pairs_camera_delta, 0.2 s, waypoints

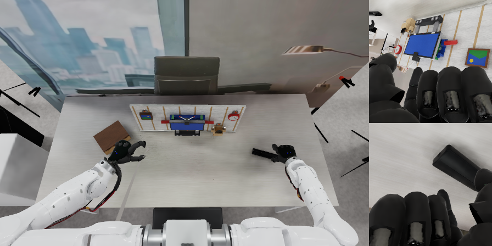R 509 176 1237, -31 34 89, -29 86 -43, 46, tips -29 -119 197, -17 -175 198, -19 -118 105, -9 -115 98, 5 -116 88. L -188 129 1008, 86 18 47, 2 -95 32, 32, tips -23 135 201, -15 170 194, -13 122 113, 1 121 103, 13 122 91. Camera 1233, -2 -45 -89

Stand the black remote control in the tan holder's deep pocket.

R: position x=+0 y=+3 z=+5 rotation rx=+0.0 ry=+0.0 rz=+0.1 grip=+2 thumb thumb_x=+1 thumb_y=-1 thumb_z=+0 index index_x=+1 index_y=+1 index_z=+0 middle middle_x=+0 middle_y=+0 middle_z=+0 | L: position x=+1 y=+0 z=+0 rotation rx=+0.0 ry=-0.1 rz=+0.1 grip=+1 thumb thumb_x=+1 thumb_y=+0 thumb_z=+0 index index_x=+1 index_y=-1 index_z=-1 ring ring_x=+0 ring_y=+0 ring_z=+0 little little_x=+0 little_y=+0 little_z=+0
